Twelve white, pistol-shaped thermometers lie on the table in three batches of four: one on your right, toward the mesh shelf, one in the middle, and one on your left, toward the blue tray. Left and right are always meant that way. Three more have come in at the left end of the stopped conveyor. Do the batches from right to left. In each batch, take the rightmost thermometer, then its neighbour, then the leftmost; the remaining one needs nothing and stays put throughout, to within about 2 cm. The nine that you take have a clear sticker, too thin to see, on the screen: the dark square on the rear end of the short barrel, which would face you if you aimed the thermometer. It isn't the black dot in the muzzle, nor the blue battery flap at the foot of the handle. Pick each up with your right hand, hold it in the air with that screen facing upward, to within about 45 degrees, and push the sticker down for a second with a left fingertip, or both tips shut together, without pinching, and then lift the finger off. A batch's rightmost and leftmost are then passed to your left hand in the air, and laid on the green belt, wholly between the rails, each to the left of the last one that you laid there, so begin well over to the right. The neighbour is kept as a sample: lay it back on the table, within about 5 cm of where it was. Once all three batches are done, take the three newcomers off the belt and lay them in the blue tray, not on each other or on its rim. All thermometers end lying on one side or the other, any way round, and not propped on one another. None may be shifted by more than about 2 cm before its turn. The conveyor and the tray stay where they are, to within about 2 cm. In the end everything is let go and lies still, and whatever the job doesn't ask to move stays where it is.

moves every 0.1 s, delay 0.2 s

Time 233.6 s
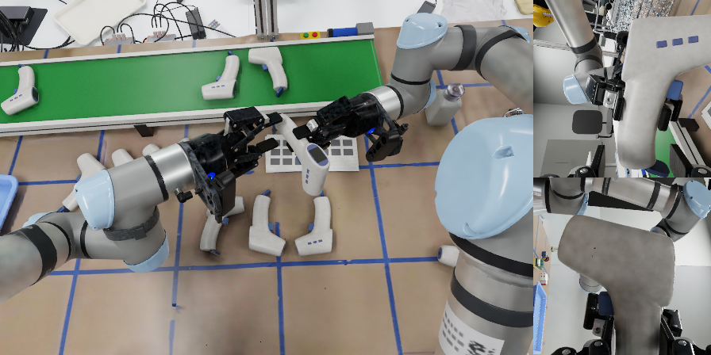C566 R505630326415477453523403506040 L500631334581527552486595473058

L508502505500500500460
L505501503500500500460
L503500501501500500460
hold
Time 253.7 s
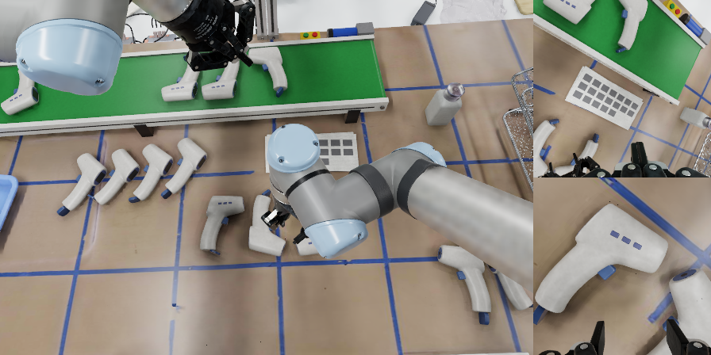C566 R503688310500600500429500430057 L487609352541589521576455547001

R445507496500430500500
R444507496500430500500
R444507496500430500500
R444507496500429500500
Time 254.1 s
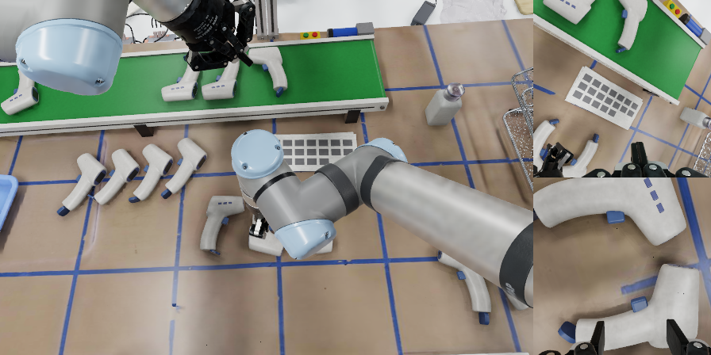C566 R490689309500600500480500402057 L487609352541589521576455547001

R444507496500429500500
R445507497500429499500
R445507497500430499500
R447507497500433499500
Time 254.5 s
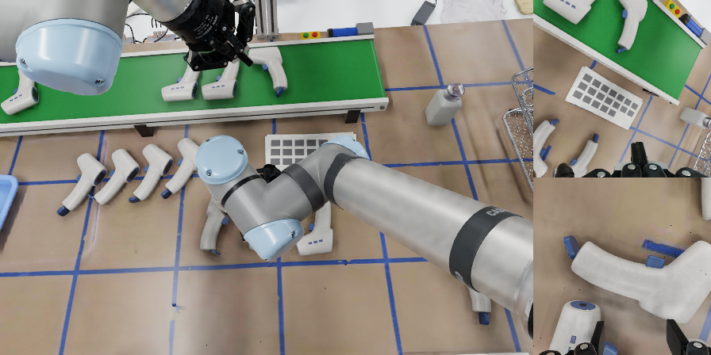C566 R476690308500600500538500408057 L487609352541589521576455547001

R450507497500436500500
R460506497500449500500
R469505498500460500500
R479503498500474500500
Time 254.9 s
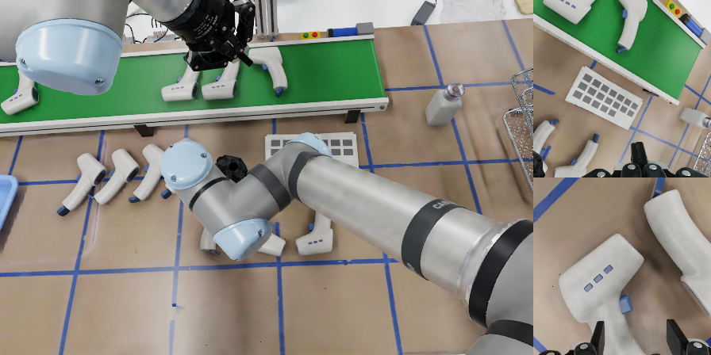C566 R464692307500600500582500442057 L487609352541589521576455547001

R487502499500485500500
R493502500500492500500
R497502500500496500500
R498502500
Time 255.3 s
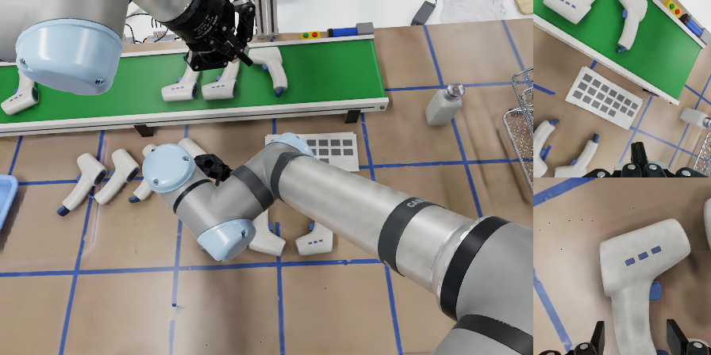C566 R458692307500600500594500466057 L487609352541589521576455547001

hold
hold
hold
hold
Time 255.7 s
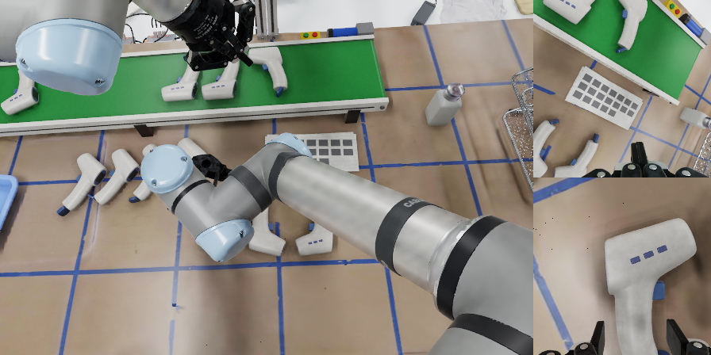C566 R457693307500600500595500468057 L487609352541589521576455547001

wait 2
R501503500
R501506501
R501509501
R502511500
R502512500
R502513500
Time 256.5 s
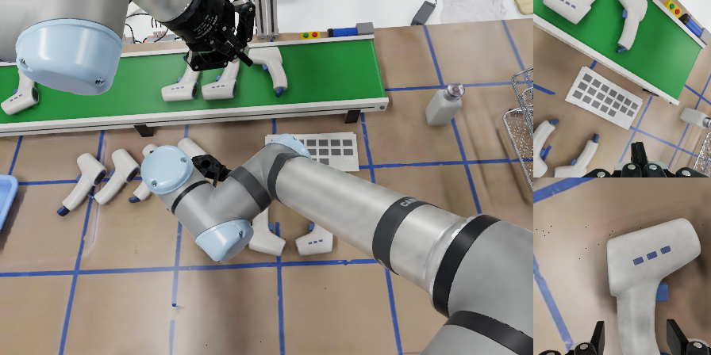C566 R457694307500600500595500468057 L487609352541589521576455547001

R502513500
R502513500
R501514500
R501514500
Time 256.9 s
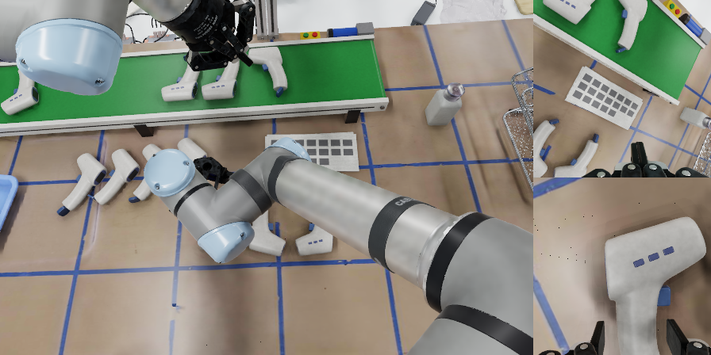C566 R457697307500600500595500468057 L487609352541589521576455547001

R501512500
R501510500
R502507499
R502505499
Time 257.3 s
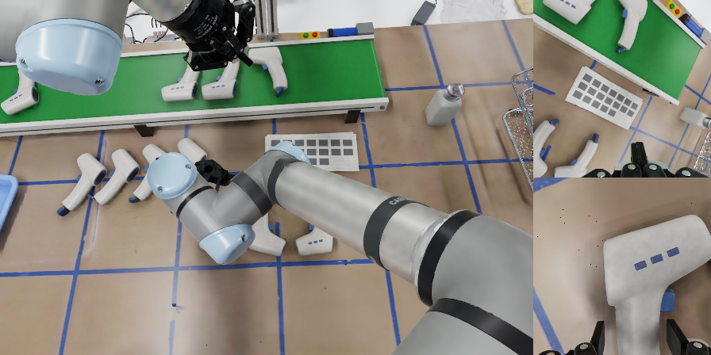C566 R457700307500600500595500468057 L487609352541589521576455547001

R502503499
R501502500
hold
hold
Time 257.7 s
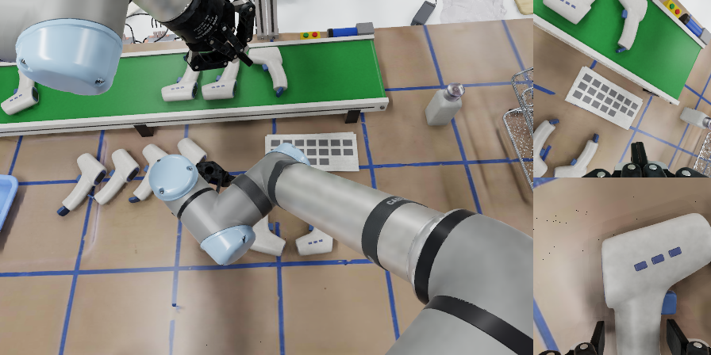C566 R457701307500600500595500468057 L487609352541589521576455547001

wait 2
R500500500500500500460
R500500500500500500460
R500500500500500500460
hold
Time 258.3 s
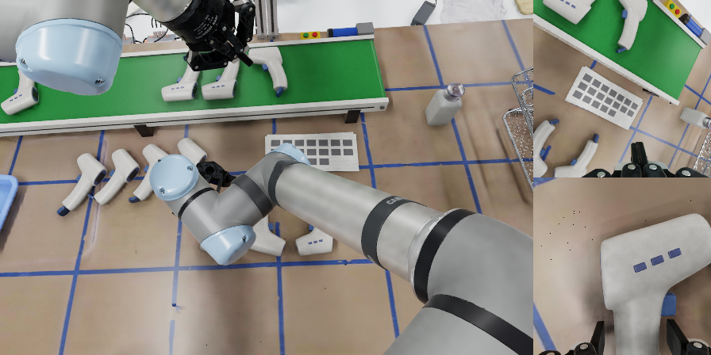C566 R457701307500600500595500468057 L487609352541589521576455547001

R500496500500500500460
R500492500500500500461
R500476500500500500461
R500460500500500500461
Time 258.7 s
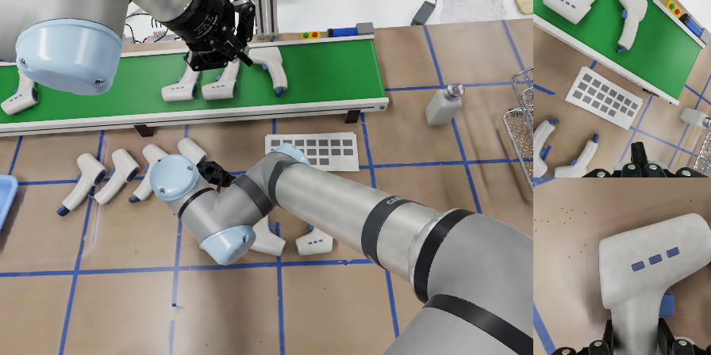C566 R457701307500600500595500468040 L487609352541589521576455547001

R503447502499498502490
R507440504497496504490
R521436510493489512490
R534433515489483520490
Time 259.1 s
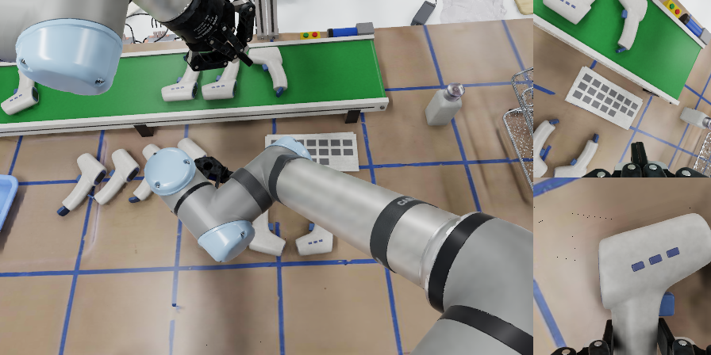C566 R458694307500600499595500469040 L487609352541589521576455547001

R548428521486476529490
R560424524485472536490
R567419527485469542490 L500501499
R571415528487469547490 L501502498
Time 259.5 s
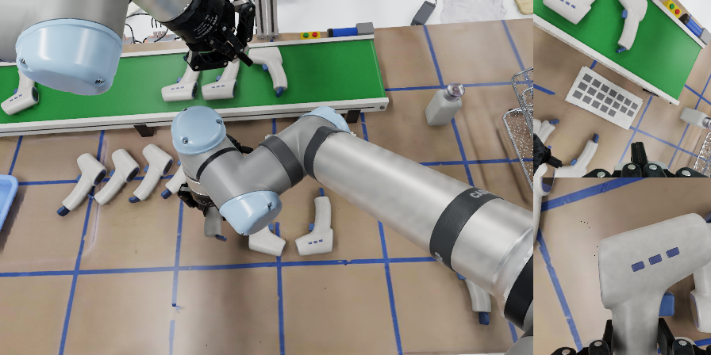C566 R465679310487599489597511480040 L487609352541589521576455547001

R573413530489470550490 L506509490
R573412530492471553490 L510515481
R572412531495474553490 L517524468
R570414531497477553490 L522532457
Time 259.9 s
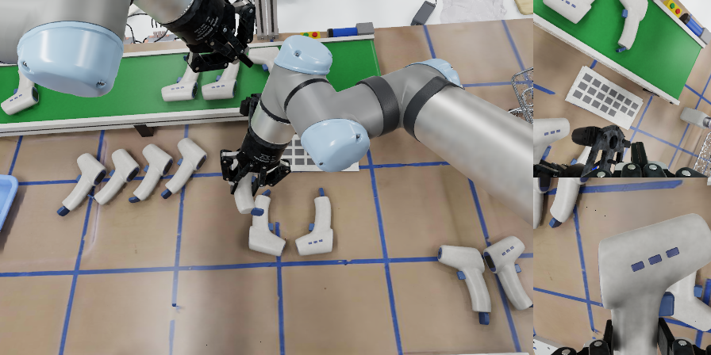C566 R482660316458585469590544502040 L488609352541589521576455547001

R560425527498482546490 L523533456
R551438524499487539490 L521531458
R536456517500492528490 L516523469
R523472512500496518490 L510515479
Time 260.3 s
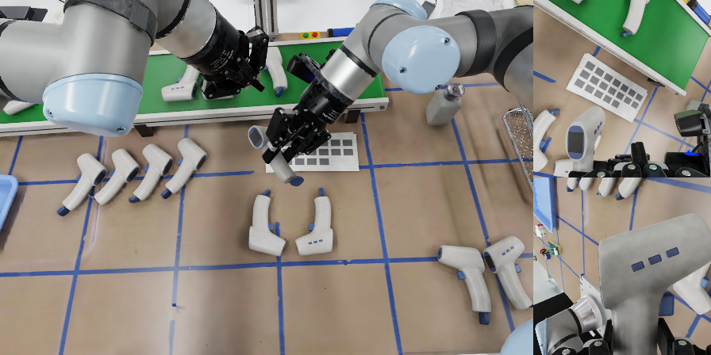C566 R498641323436561454562577515040 L492616343541589521576455547001

R512484507500498510490 L506508488
R506491504500499505490 L503504494
R502495502 L501502497
R501497501
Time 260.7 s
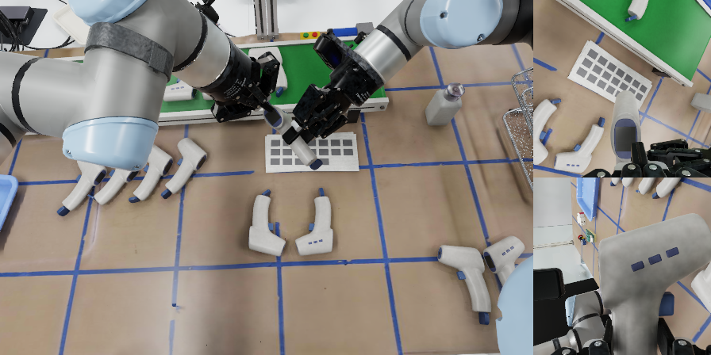C566 R505633326428548450546587517040 L495620337541589521576455547001

hold
hold
hold
hold
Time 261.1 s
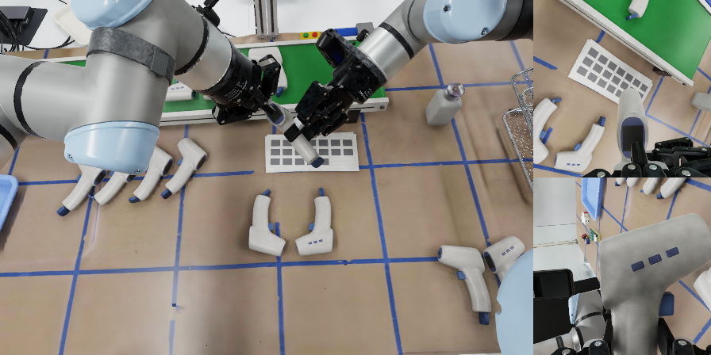C566 R505632327427547450545588517040 L496621337541589521576455547001

hold
L501503502500501501500
L502506503
L503511504499501502500
L505516506
L506516506
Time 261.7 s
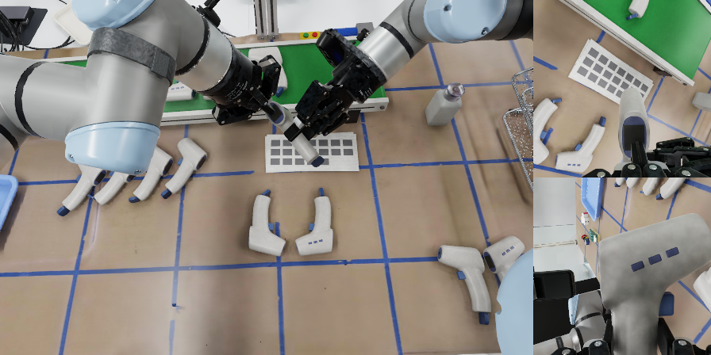C566 R505632327427547450545588517040 L496621337540589520576455547001

L506516505
L505512504
L504510503
L502507501
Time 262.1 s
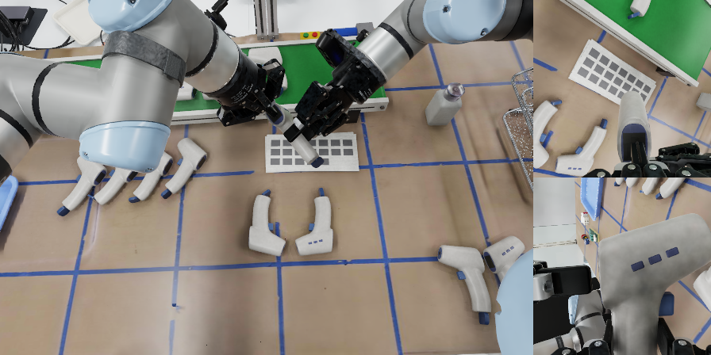C566 R505632327427547450545588517040 L497625338539590520577456547001

L501505501
L501503501
L501503501
L501503500
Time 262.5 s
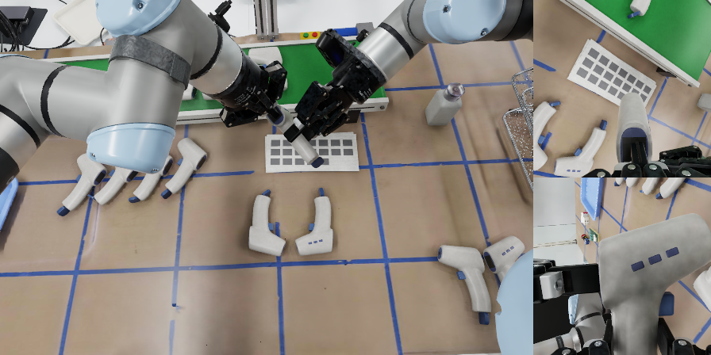C566 R505632327427547450545588517040 L498626338539590520577456547001

L500502500
L500502500
L500502500
L500502500
L500502500
L500502500
L500502500
L500502500
L500502500
L500502500
L500502500
L500502500
L500502500
L500502500
L500502500
L500502500
L500502500
L500502500
L498498499
L496494498
R499500500499500501490 L494487496500500499540
R499500500499500502490 L491481493501500498540
R499500500496500508490 L494482487507500492540
R499500500492500513490 L497487480513501487540
R499500501488500521490 L502496471520501478540
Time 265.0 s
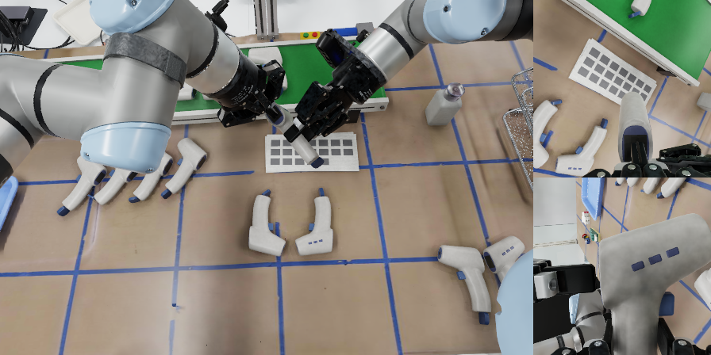C566 R505632326427546450544588517040 L497624338540590520576456547008

R499499500484500526490 L505503464526502472528
R499498501481500531490 L510508459530503467517
R500498501479500533490 L513512456532503464517
R500497501479501533490 L517514456532504464505
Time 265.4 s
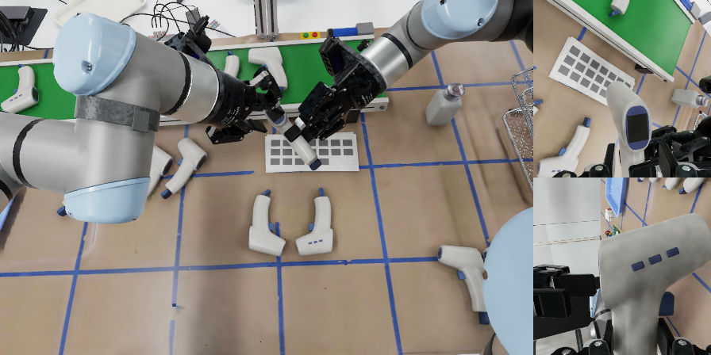C566 R505631326422530446530595509040 L497623332553578532568438539047

R500497502479501533490 L520515457532505464500
R500498502483501528490 L519513463527505469500
R500498502486501523490 L518512468523505473500
R500499502490501515490 L514509474517504480500
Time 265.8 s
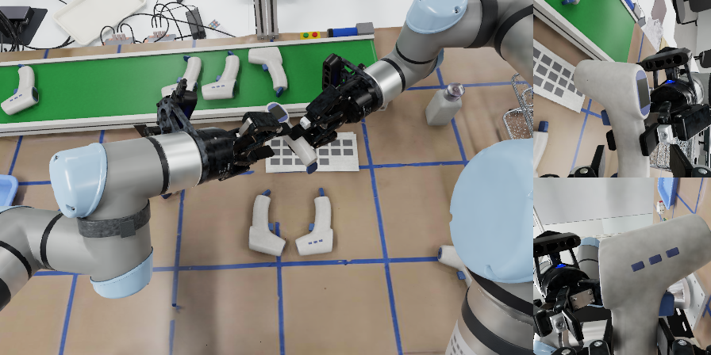C566 R504631326418498443503600492040 L501626324572551547548414518058

R500500501494500509490 L510506480512503487500
R500500501497500505490 L505504487507502492500
R501501500498500503490 L503502493503501496500
L501501497
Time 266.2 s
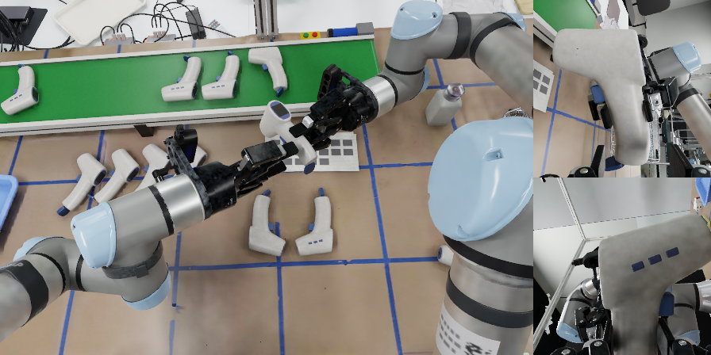C566 R504630326419480445488598483040 L504628318581529551532405503058

hold
hold
hold
hold
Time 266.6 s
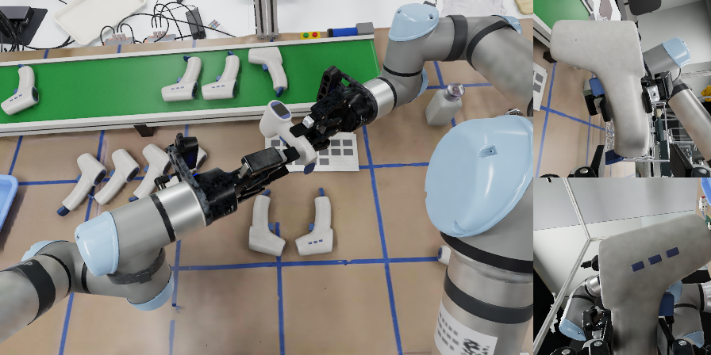C566 R504630326419478445486597482040 L505628317582526551529404501058

hold
hold
L504502503
L508503506501499499500
L514506511
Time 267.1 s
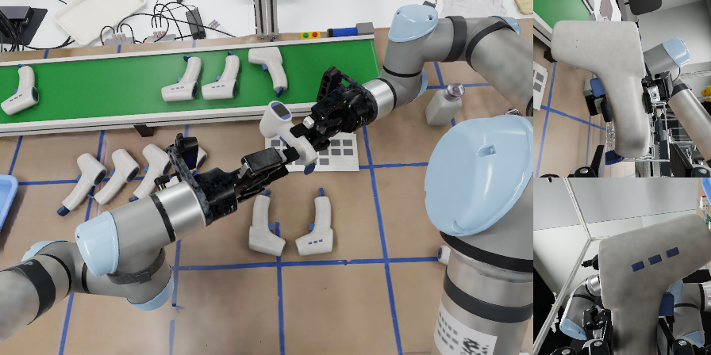C566 R505631326420478445486597481040 L505629317582526550529404501058

L519508514501498498500
L521508515
L521507514
L517505511
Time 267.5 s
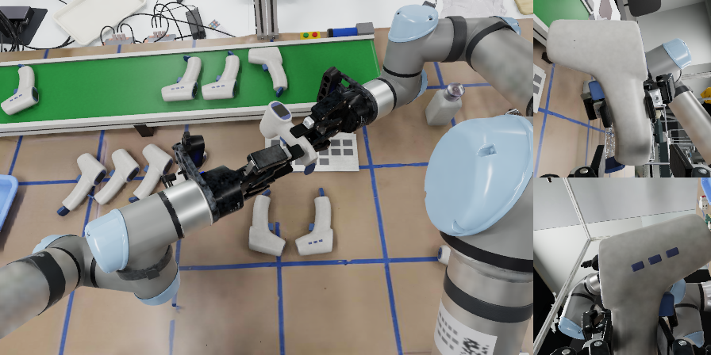C566 R505631326420478445486597481040 L507630319582525551529404501058

L512504508
L508502505500500500460
L504501502500500500460
L502500501500500500460
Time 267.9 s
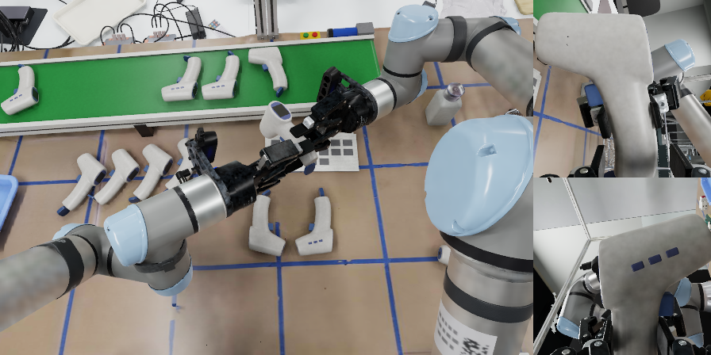C566 R505631326419478445486597481040 L511631322582524552528404501058

hold
L501500500500500500460
L501500500500500500463
L501500500500501500463
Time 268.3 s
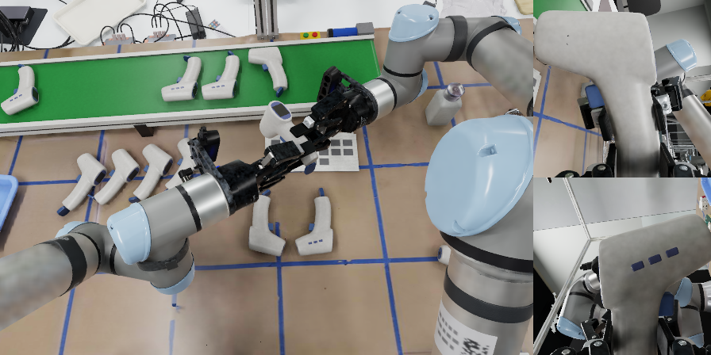C566 R505630326419478445486597481040 L512632322582525552528404501038

R499500500500500500519 L501500500500501500463
R499500500500500500519
R503501503500500500519 L498499498
R506502505500500499519 L495498496
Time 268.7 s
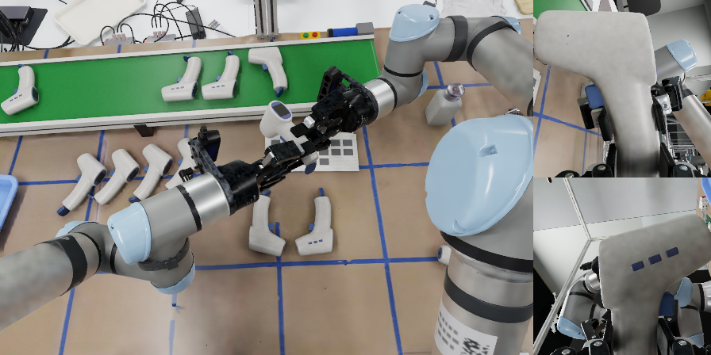C566 R505630326419478445486597481040 L512632322582525552528404501038

R516506512500500499516 L490498497
R526510519 L485498498500500502490
R519517521501499493500 L472500510498500507490
R508522520501499487500 L460503522497500512490
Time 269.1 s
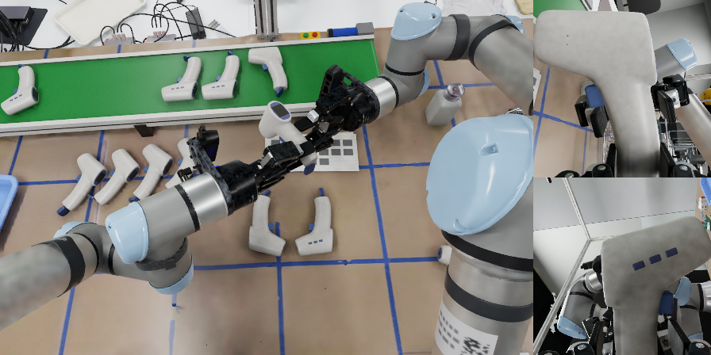C566 R506631327419478445486597482059 L511632322582525551528404501038

R486531517502498476500 L443507538494501519490
R467538514502499467500 L429510550493502525490
R452543512503500460500 L418513559491503529490
R442547510504502455500 L411515563490504531490
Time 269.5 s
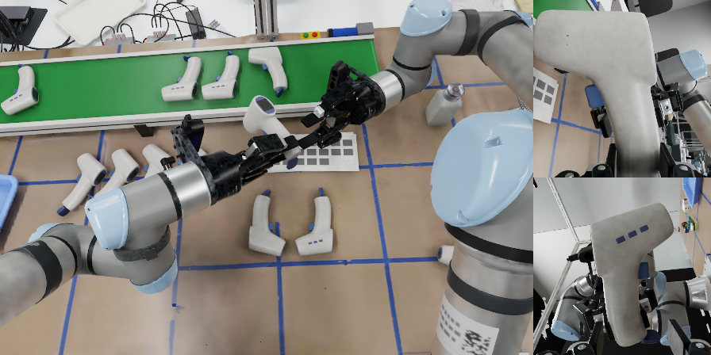C566 R508636332418487444497598482059 L503633327579534551537407504038

R437548510504504453500 L408517564489504533490
R434548511505506452500 L406519564489505533490
R433549511505509452500 L406521564488506533490
R431550511506511451500 L405523564488506533490
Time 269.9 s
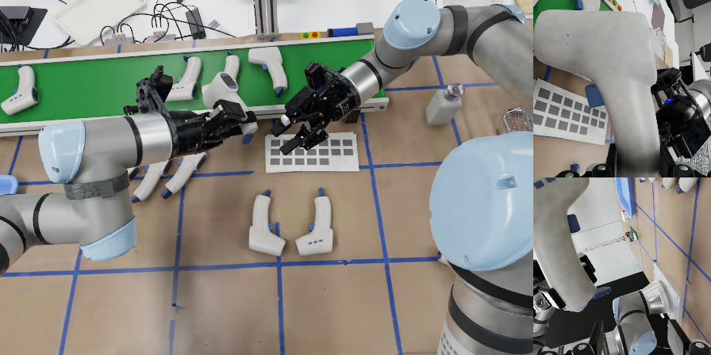C566 R496647334419518444531594486059 L482637343569557545559420510038

R430551511507514450500 L405527565487507533490
R428552512509516450500 L406529565486507533490
R428552512510519450500 L406533565485508532490
R428552513512520451500 L407535564485508532490
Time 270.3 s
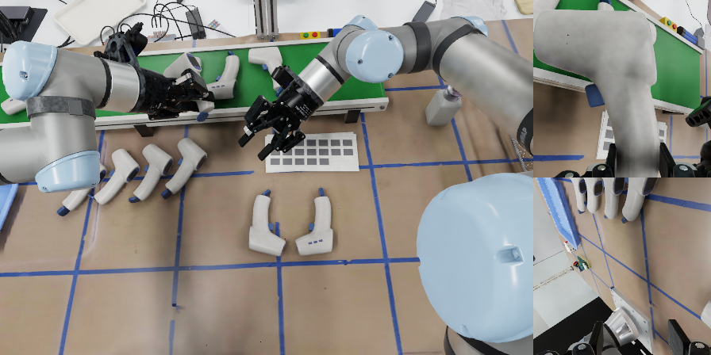C566 R481659336430550449563576487059 L460642359552578536580441514038

R429552513513522453500 L408539564485508531490
R430551513514523455500 L409542563484508531490
R431550513516524458500 L414544560484508530490
R432550512517524459500 L419545556485508528490
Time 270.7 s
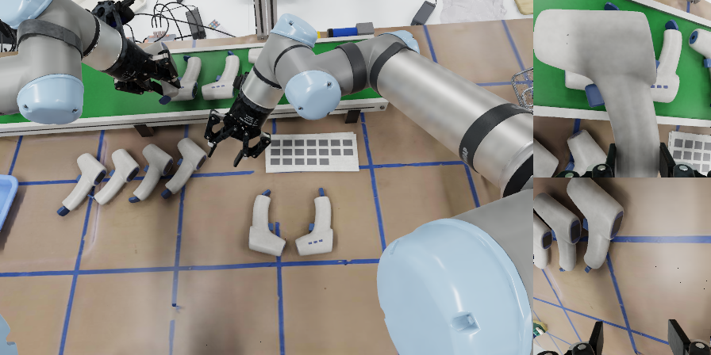C566 R465672338451579464587546481059 L438651375530593523593466514038

R435548511519523462500 L434544545487507523490
R437547511519523463500 L449543535490505518490
R448539509517519470500 L466543522493504512490
R457532507515516476500 L480544513496502507490
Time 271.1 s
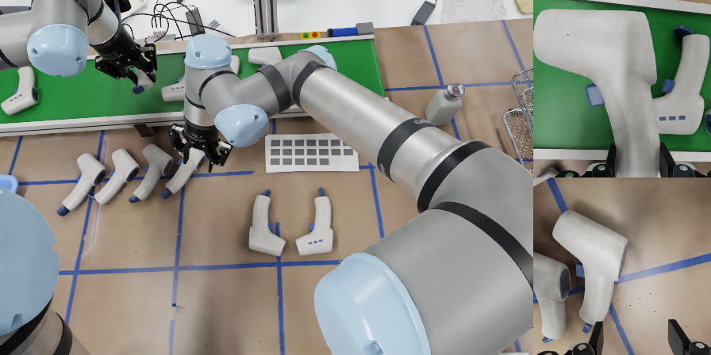C566 R449683341477596483593517468059 L419661388509599510599490511038

R471522504510511484500 L489543507498501503490
R482515502507507490500 L495541504
R490509500504504495500 L497536501
R495506500502502497500 L498532500
